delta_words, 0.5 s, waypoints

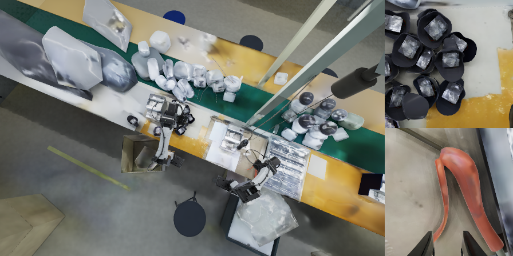R 531 1257 37, 8 99 10, 75 0 -66, 24. L -76 1042 373, 21 89 41, 91 -2 -42, 98. Camera 1343, 2 96 27, 100 -2 0

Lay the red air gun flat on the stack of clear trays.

R left 3 down 72 tipnear 1 tipleft 1 close 1 L right 0
